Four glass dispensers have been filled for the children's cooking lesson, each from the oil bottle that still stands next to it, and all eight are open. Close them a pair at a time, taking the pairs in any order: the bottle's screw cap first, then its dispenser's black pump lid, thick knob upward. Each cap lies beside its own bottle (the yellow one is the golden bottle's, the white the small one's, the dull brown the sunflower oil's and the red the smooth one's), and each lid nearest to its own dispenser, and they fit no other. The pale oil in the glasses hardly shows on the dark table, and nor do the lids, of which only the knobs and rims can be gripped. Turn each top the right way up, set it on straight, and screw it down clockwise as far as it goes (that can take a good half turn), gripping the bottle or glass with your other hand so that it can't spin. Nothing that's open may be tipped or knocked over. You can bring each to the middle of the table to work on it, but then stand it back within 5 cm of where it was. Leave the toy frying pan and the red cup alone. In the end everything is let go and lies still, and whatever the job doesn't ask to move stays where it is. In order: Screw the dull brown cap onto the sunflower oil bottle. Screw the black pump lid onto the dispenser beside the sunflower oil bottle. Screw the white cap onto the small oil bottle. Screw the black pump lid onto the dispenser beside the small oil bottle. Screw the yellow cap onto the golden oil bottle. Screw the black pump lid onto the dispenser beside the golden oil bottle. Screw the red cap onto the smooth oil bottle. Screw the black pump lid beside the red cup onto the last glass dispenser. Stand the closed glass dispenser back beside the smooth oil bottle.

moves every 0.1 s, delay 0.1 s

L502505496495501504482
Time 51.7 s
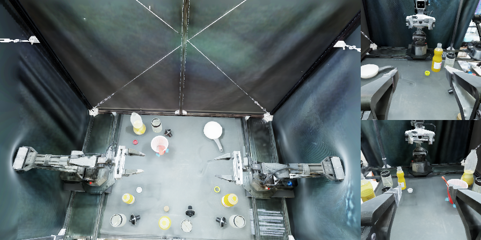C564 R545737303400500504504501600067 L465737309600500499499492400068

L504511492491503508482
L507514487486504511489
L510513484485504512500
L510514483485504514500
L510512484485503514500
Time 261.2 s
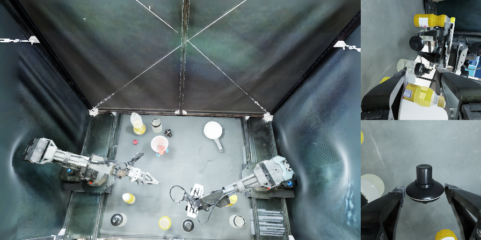C564 R518791273476596513529494596055 L477768290589543483542410491041

R460479522502498517490 L509515499501506503500
R463479519502498516490 L510508498502504501500
R467480517501498514490 L511500497
R472483515501499512490 L510497497
R477484512501499509490 L508495498
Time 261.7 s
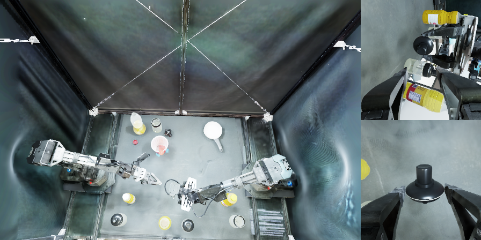C564 R505787280459590515526497596055 L480775291585548479546412488041

R481486509501499508490 L506495497
R482488509501500507490 L506494496
R483489509501500507490 L505494496
R484489508500500506490 L505493496500501497500
R484490508500500506490 L505493497
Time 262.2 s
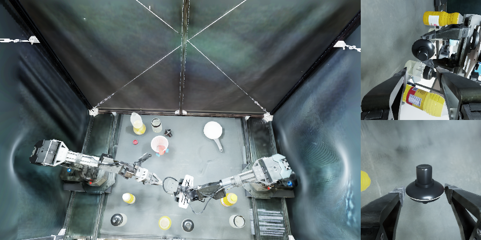C564 R500785283452586515525497597055 L482776290585548479546412489041

R484489508500500506490 L505493496
R485489509500500506490 L505493496
R488490507500501505490 L504493496
R490491506500501504490 L502493497
R492491504500500503490 L502492497
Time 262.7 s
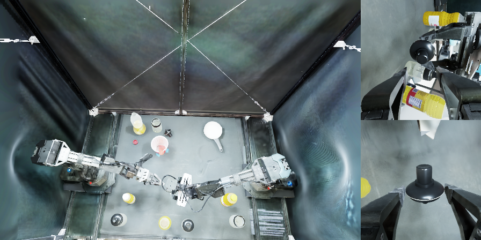C564 R498784285449585515524498597055 L483777290585548479546412489041

R492492503 L502492497
R492492503 L502492497
R492493504 L501493498
R494494503 L501495499
R497496502 L501496499
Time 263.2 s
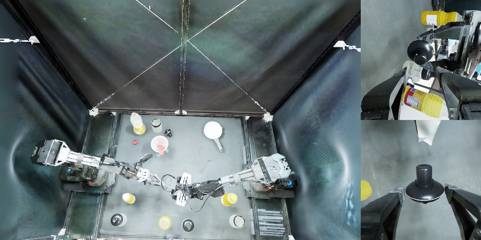C564 R496783285447584515525498597055 L484775290586546479545411489041

R498498501
R499498500
hold
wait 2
L506505498
L511510496
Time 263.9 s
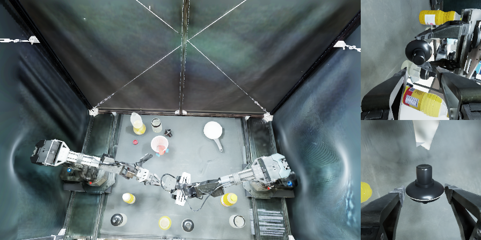C564 R496782286447583515525498597055 L484774289586545478544411488041

L512511495
L511509495
L510507497
L509506498
L508505498
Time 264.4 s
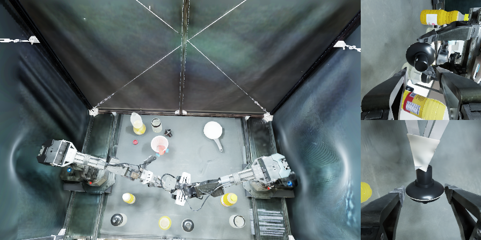C564 R496782286447583515525498597055 L489778288586546478544411488041

L507504498
L507505498
L507504498
L505503499
L503502499
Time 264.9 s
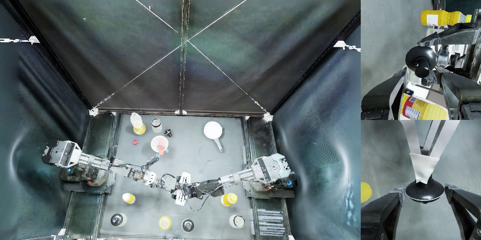C564 R496782286447583515525498597055 L492780287586546478545411489041

hold
hold
hold
hold
hold
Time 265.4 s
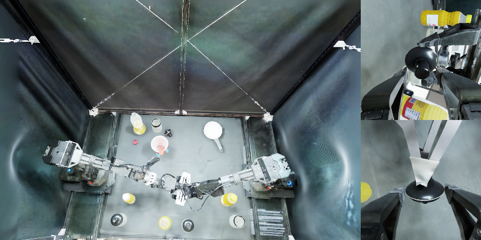C564 R496782286447583515525498597055 L492780287586546478544411489041

L500500500500500500460
L500500500500500500460
L500500500500500500473
L499501500500500501479
L499501500500500501479
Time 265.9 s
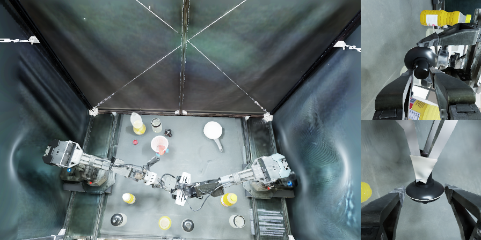C564 R496782286447583515525498597055 L492780287586546478544411489022

L499501500500500500479
R500500500500500500514
R499500500500500500514
R500500499500500500511
hold
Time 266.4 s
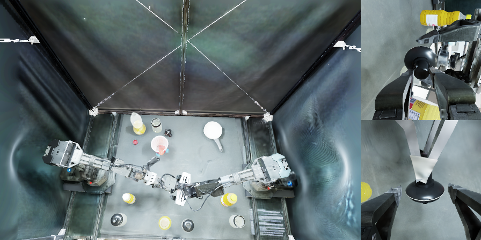C564 R496782286447583515525498597066 L493780287586546478544411488022

hold
hold
hold
R509489497
R518477495
R518475495
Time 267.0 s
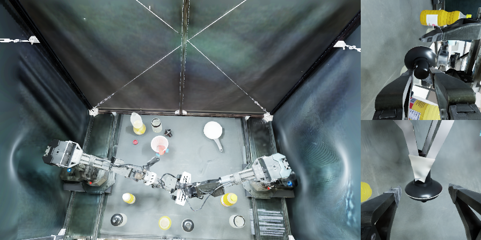C564 R497778286446583516526498597067 L492780287586546478544411488022

R526483486500495499500
R532487482499491498500
R537487478499488498500
R538489477498488498500
R539492477498487497500
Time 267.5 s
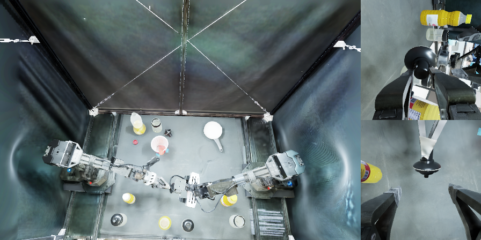C564 R507769281444583510516500599067 L492780287586546478544411488022

R539493476498486497500
R539494477498487497500
R540495477498487497500
R539495477499487497500
R539496476499486497500
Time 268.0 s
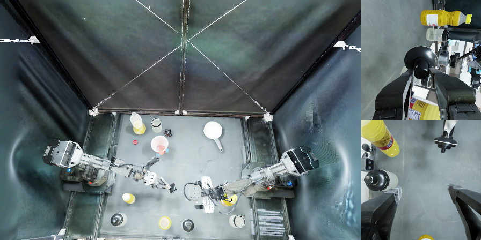C564 R524761271444583495495503600067 L492780287586546478544411488022

R539496476499486496500
R539496477499486496500
R539497477499486496500
R539496477499486496500
R539497476499486496500
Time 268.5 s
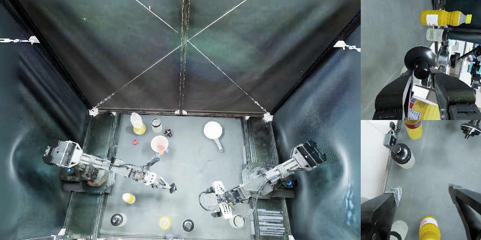C564 R538755262447583483476505597067 L492780287586546478544411488022

R539497476499486496500
R539498476499486496500
R539498477499486496500
R539498477500486496500
R538498477500485496500
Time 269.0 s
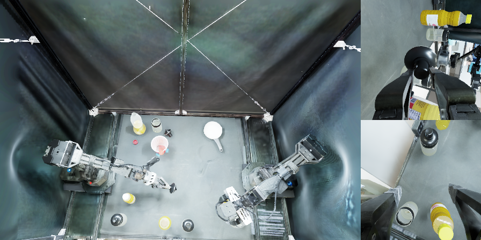C564 R554749253453583470458508590067 L492780287586546478544411488022

R538498477500485496500
R538496477500486496500
R538495476500486497500
R537493475500485497500
R537492475499486497500
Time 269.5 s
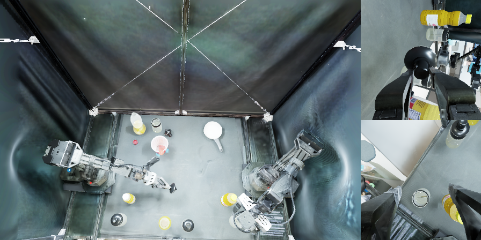C564 R570744244461583460440510579067 L492780287586546478544411488022

R536491476499486497500
R536492476500487497500
R534493477500487497500
R533494477500488497500
R528500482495491496500
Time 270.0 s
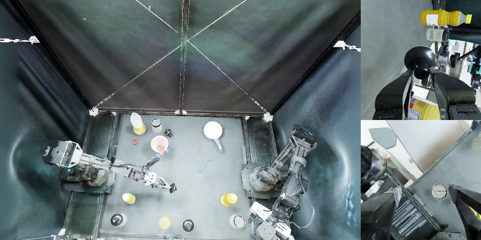C564 R585738235471582451426513565067 L492780287586546478544411488022

R525505485490493495500
R524510487484495494500
R526516487482496492500
R526518488481497491500
R527519488481497491500
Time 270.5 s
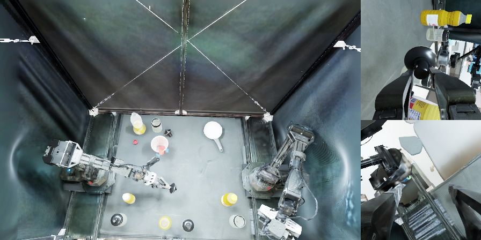C564 R596736231480569431422531554067 L492780287586546478544411488022

R526520488482498490500
R526521489482498489500
R525523490482500487500
R524524491483501486500
R523527492484502485500
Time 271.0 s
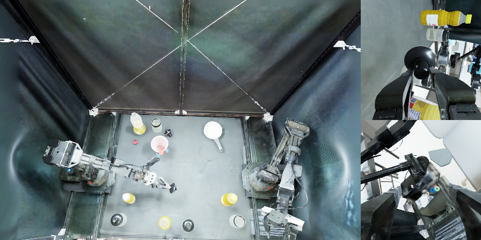C564 R606740227488545412427556539067 L492780287586546478544411488022

R522529493485503484500
R520535495488505483500
R518539497490507482500
R514533498493506486500
R507536502501508490500
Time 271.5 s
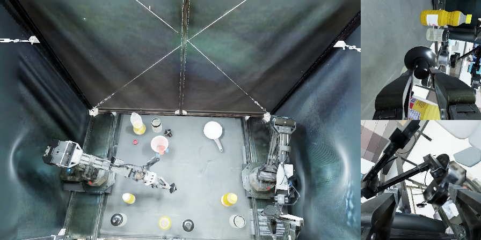C564 R615748226490522403445580524067 L492780287586546478544411488022

R502546505506512490500
R497557509512517490500
R496562512516519494500
R495545510513513499500
R492540510515512505500
